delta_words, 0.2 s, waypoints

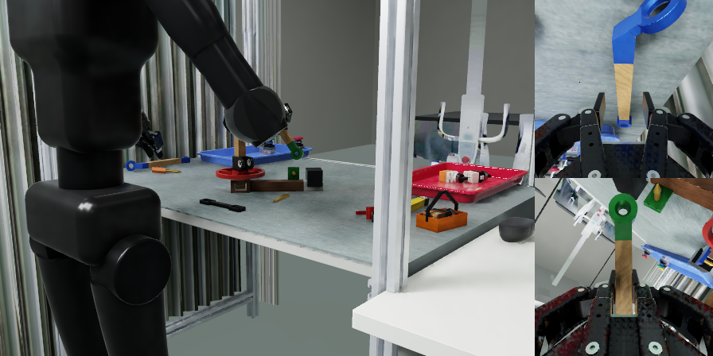R 31 121 1298, 41 24 88, -80 56 22, 19. L -376 242 1702, 31 85 42, -81 0 59, 44. Camera 289, 0 19 98, 100 1 0

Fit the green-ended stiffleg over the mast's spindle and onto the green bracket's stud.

R left 7 down 3 away 3 tipaway 0 close 19 L right 0 open 1
